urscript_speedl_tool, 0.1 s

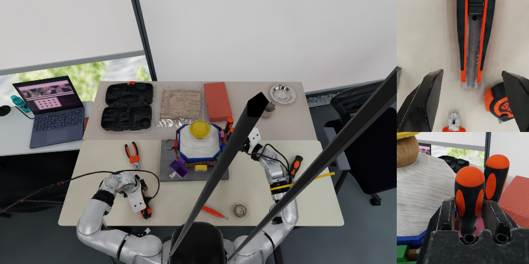R 127 766 423, -73 19 66, 68 6 73, 25. L -242 925 237, 1 100 1, -91 1 -41, 52. Camera 981, 0 87 49, 100 0 0

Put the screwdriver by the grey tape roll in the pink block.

speedl(in_tool([-0.028, -0.003, 0.003, 0.00, 0.00, 0.00]), a=5) # right
rq_move(255) # right
speedl(in_tool([0.000, 0.000, 0.000, 0.00, 0.00, 0.00]), a=5) # left
rq_move(92) # left
